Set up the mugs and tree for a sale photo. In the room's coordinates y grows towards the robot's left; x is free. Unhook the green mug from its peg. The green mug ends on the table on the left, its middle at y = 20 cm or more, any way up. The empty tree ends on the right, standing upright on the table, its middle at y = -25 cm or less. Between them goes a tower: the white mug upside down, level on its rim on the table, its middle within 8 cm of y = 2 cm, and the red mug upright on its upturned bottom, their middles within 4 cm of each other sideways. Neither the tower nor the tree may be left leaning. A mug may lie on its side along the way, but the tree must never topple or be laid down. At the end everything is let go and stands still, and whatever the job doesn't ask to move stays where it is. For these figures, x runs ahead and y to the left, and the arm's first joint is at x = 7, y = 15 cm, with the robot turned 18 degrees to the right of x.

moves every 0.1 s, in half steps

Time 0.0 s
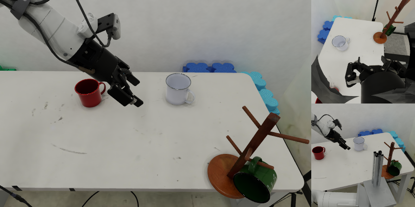C547 R494602349563577506514495401089e384508284

R520508467491488496460
R542514436481478491460
R558524404476472488469
R567528393471466485488
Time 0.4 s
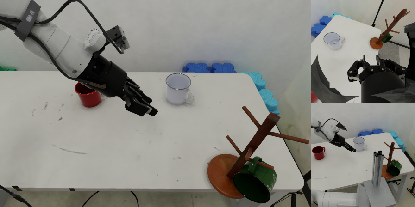C547 R504604336568573506531479407049e386506278

R574532389469464486500
R578532394470462488500
R583534399471464487500
R588534402471464485500
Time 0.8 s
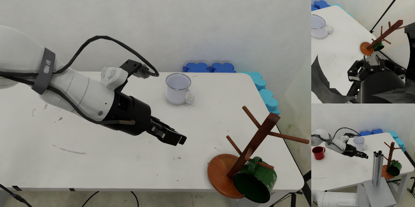C547 R520609317574567510550456425047e393503271

R600536405466460485500
R611540402463458486500e570504584
R626544402460452482500e603518635
R641552395453446482500e651528657
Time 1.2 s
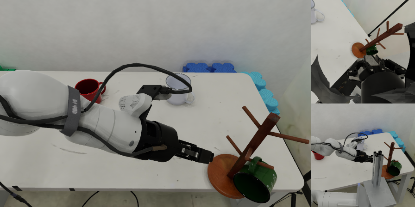C547 R535612307577562514558443442047e402503278

R660556392450442479500e704538652
R682558386445440476500e749548629
R677560397452446476500e750556611
R671560407456454477500e741562595
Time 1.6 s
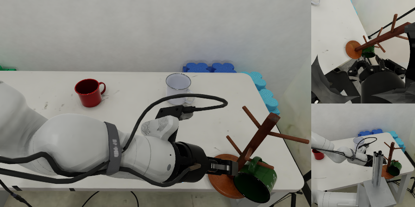C547 R549618301577561520563433461047e419505289

R639548419463464481500e698556574
R603536431473476485500e649548555
R566524448480486489500e597534535
R529514471491496496500e544518516
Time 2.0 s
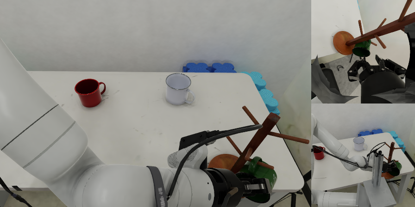C547 R564623292578558522562425478047e440511297

R507504494
hold
hold
hold
R523512506
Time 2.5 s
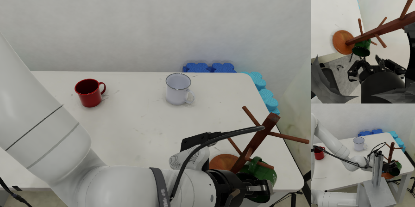C547 R565623292578558522562424479047e442512298

R545526512498500501500
R550536515
R548536513
R541534511
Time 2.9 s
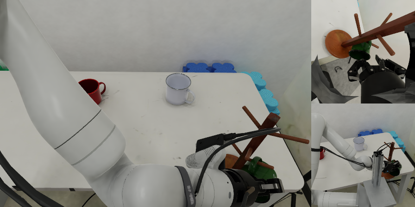C547 R575629294578558521562424479047e451517302

R534532511
R519518507
R505508503
hold
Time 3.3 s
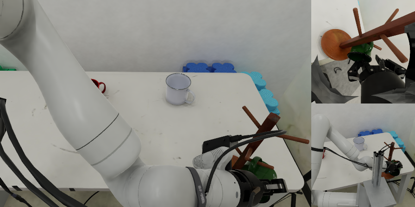C547 R578632295578559521562424479047e455520304

hold
R500502500498500501460
R500502500498500501460
R501500502500500500465
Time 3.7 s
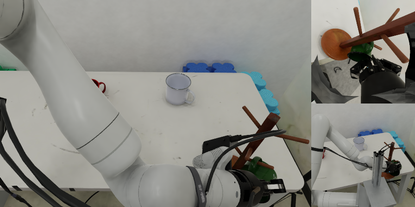C547 R578632295578559521562424480013e455520304

R501500502500500500484
R499500498500500500491
R499500498500500500491
R499500498500500500491
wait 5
R505488496
R510474493
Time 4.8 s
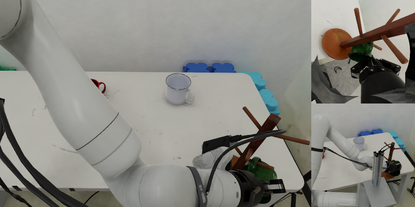C547 R578631295578559521563425480010e455519302

R526464480
R538462473
R543464467
R541464468
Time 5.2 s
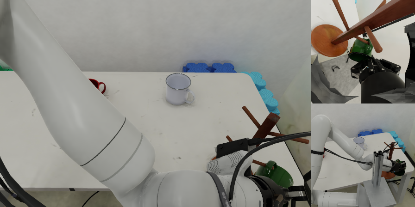C547 R584626289578560521563425481010e456516293

R543468461501510498491
R545474454501518498491
R492486450499532498491
R440496449498544501491
